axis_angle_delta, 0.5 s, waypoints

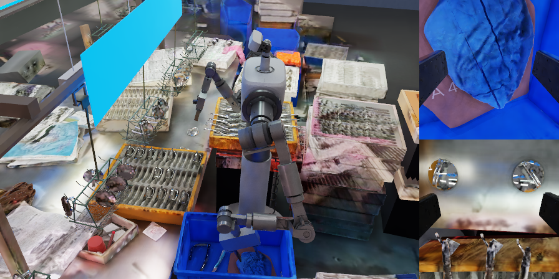R 392 -421 299, 25 1 -97, -1 -100 -2, 94. L 5 497 105, -36 -6 -93, -93 -10 37, 79. Camera 36 1616 1520, 11 -82 -56, -99 -14 0

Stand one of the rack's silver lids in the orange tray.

right rotation: 0.49 0.31 -0.82 0.1
left position: 9.7 -2.9 7.4; rotation: -0.37 -0.77 -0.52 17.7; gripper: 8.0
